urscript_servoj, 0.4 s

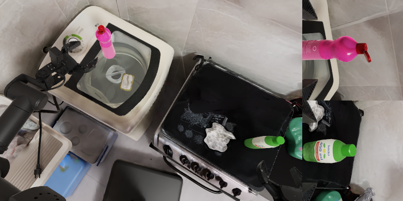R joints 18 -16 -54 -156 -6 83 53, 349 -446 185, 84 7 -53, 8 -100 0, 108. L joints -17 70 -22 -90 56 7 -17, 611 415 169, 88 -37 -29, -42 -89 -15, 108. Camera 246 20 899, 27 8 -96, 28 -96 0
servoj([0.3187, -0.2789, -0.9450, -2.7237, -0.1096, 1.4501, 0.9268]) # right
rq_move(0) # right
servoj([-0.3048, 1.2220, -0.3796, -1.5701, 0.9840, 0.1155, -0.3006]) # left
rq_move(0) # left

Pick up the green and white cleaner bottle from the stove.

servoj([0.2112, -0.3052, -0.6930, -2.5041, -0.1316, 1.3151, 0.6894]) # right
